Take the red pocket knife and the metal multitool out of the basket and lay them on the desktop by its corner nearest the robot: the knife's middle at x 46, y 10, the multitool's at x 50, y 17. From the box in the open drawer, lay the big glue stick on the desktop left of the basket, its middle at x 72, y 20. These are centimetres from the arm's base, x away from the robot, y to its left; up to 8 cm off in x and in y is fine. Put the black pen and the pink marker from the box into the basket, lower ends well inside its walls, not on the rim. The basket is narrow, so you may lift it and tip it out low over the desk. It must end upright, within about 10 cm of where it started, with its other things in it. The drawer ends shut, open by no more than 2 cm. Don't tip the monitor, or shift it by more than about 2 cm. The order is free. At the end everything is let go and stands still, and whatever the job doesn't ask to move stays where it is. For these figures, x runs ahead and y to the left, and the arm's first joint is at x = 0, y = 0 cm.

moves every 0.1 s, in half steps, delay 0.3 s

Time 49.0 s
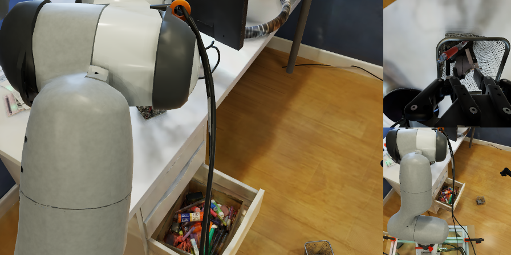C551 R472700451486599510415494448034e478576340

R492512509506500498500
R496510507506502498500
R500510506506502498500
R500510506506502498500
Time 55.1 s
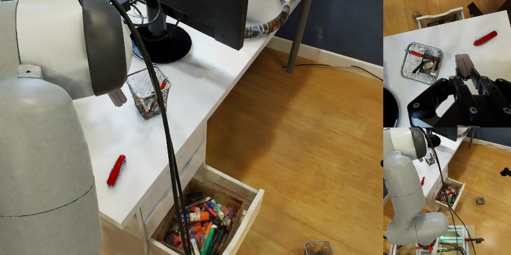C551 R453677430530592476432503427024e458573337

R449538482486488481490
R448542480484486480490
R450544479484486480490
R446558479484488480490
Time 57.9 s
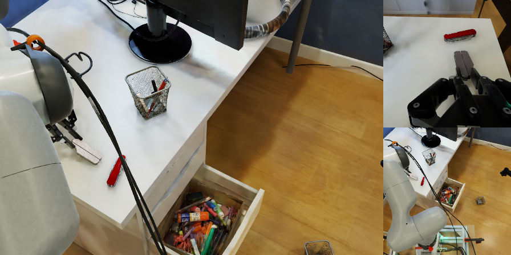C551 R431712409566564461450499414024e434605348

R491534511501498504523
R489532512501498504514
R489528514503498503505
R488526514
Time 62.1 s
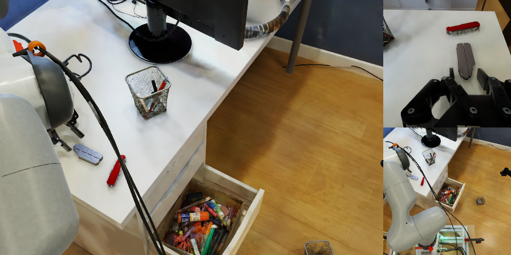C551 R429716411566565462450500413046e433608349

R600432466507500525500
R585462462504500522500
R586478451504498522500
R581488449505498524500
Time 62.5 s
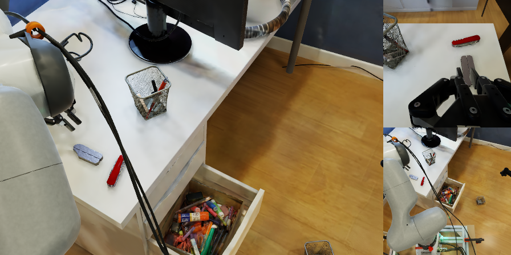C551 R433701415564569465450503414021e437597346

R585492448507496525500
R571490452506498521500
R577486452506498521500
R581486455509498522500
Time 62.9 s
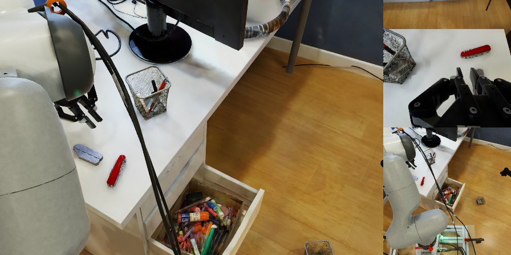C551 R445699414558575468449502414021e446584343

R589486455510496526500
R573486459508498521500
R577484458509498522500
R580486459509498522500
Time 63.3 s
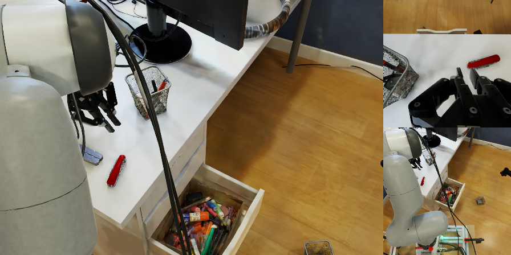C551 R456700412551581471449502414021e454575339

R585488458512498526500
R570488460509498522500
R571486458509500522500
R569486459509500524500
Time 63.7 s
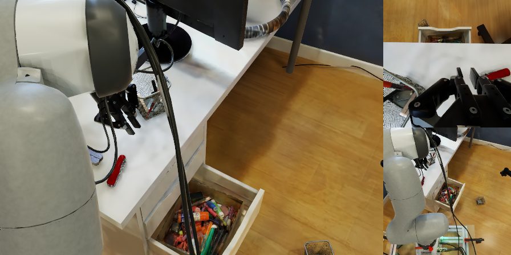C551 R470700410542588477449501414021e462568333

R576488461511500528500
R562486463509500522500
R566486463511500522500
R567488465511500524500
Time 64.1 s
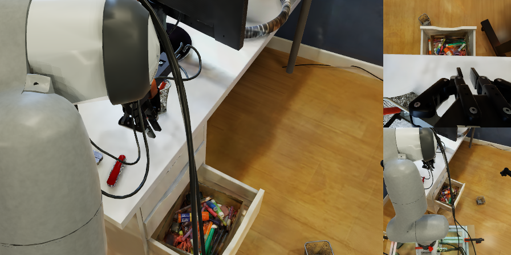C551 R482701408534592481450501414021e468564328

R575488465512500528500
R563488467511500522500
R568490469513500521500
R566492470513500523500
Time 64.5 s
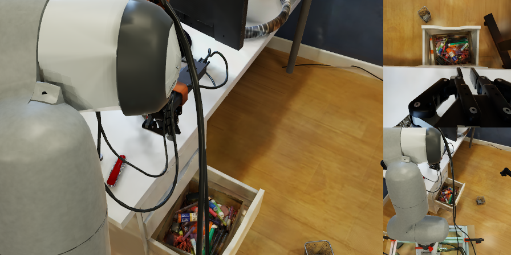C551 R494701407525596486450501414021e474561324

R573494472514500527500
R561492473513500521500
R564500477513500523500
R561510480516500525500
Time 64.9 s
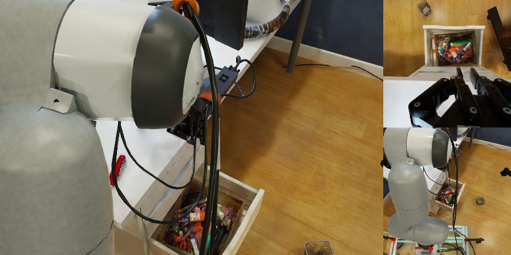C551 R504701405517598490449500414021e478560322

R566520484517500528500
R553520488515500523500
R552536493513500521500
R549550502512498519500
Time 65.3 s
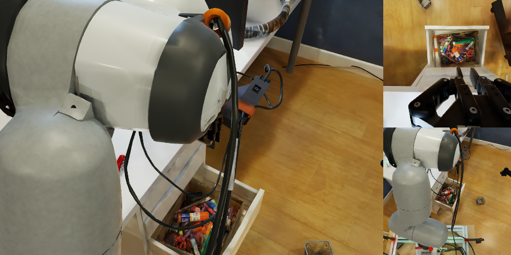C551 R516702403506600496449500414021e484560320

R553560511512498519500
R544552514511500516500
R539560518510500512500
R533570521507500510500
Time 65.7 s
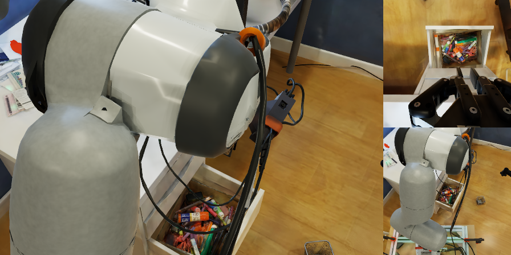C551 R527708400495600502449499414021e492563321

R532578524507500508500
R525566522507500508500
R522572525507500508500
R518578526507500508500
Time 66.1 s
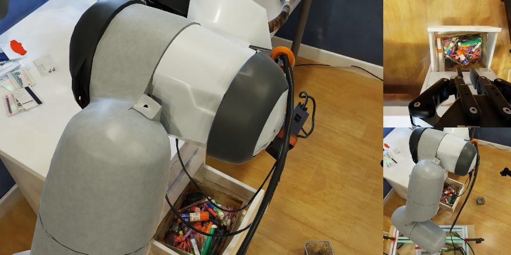C551 R533715401491600504449499414021e499568324

R517586528509502508500
R512570526508502506500
R512576526506502507500
R512578528506502507500
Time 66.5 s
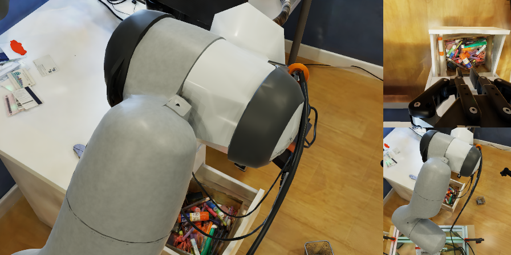C551 R537728403489599505450499414021e506577330

R515586529506500507500
R514570525508500506500
R514576525508502506500
R514580527508502506500
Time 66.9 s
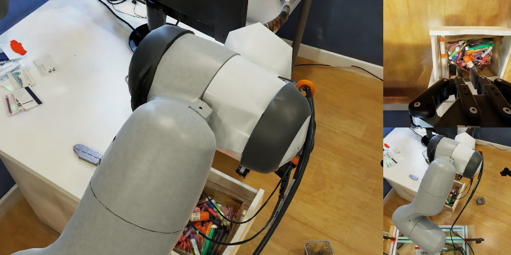C551 R539740405488599506449499414021e511587334

R515588529506502507500
R514572525506500507500
R514576527506500507500
R517580528508500506500
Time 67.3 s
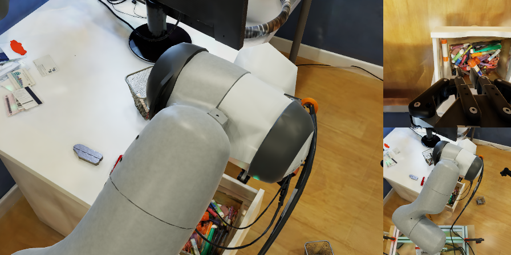C551 R540751407486599507449499414021e515597337

R517588530508500506500
R514574525508500506500
R516578525506502507500
R516578525506502505500
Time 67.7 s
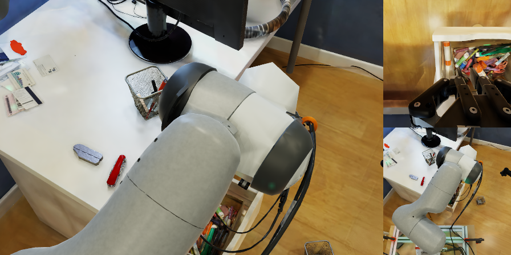C551 R542761409485599507449498414021e517607340

R516574526506500505500
R510570520506500505500
R506560515504498505500
R505548511
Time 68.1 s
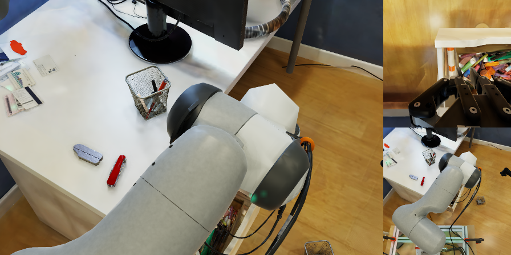C551 R544774412484598509449499414021e519620341

R505538509
R502528508
R501522504
R499520502
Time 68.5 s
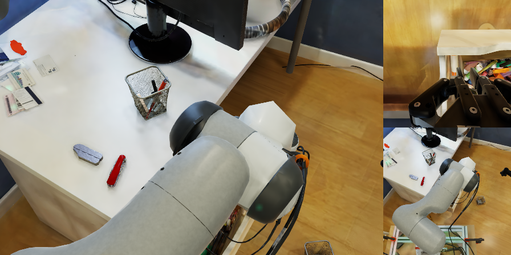C551 R544783414483598510448500414021e519630341

R498518501
R498518501
R498516501
R496510501
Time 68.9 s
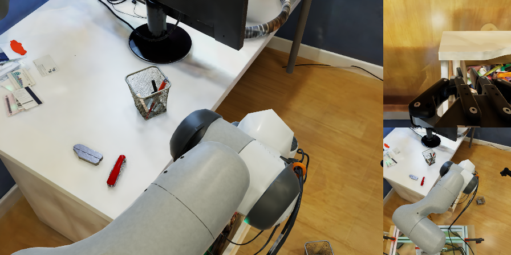C551 R545787414483598511448501415021e519635341

R496504499
R496500499
R496498499
R496498499
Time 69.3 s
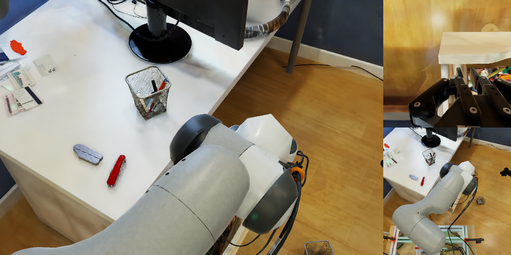C551 R545790414483598511448501415021e519637341

R495498497
R495498497
R494498495
R495498497
R495498497
R495498497
R494498495
R494498495
R495498497
R497498497
R497498497
